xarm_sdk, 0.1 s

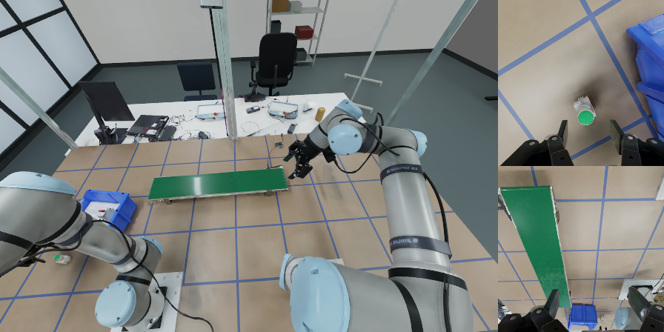R 391 -238 374, -2 50 -87, -100 -2 1, 88. L 215 816 100, 0 -1 -100, 86 -50 1, 57. Camera -74 -61 971, 64 -3 -77, -7 -100 -2
right.set_servo_cartesian([391.0, -237.9, 374.4, 179.3, 30.0, -89.5])
right.set_gripper_position(850)
left.set_servo_cartesian([214.6, 816.2, 100.2, 179.7, 0.5, 59.7])
left.set_gripper_position(550)

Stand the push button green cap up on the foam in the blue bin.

right.set_servo_cartesian([391.1, -237.7, 374.4, 179.4, 30.0, -89.4])
right.set_gripper_position(846)
left.set_servo_cartesian([211.5, 817.2, 66.8, 179.9, 0.0, 60.0])
left.set_gripper_position(548)
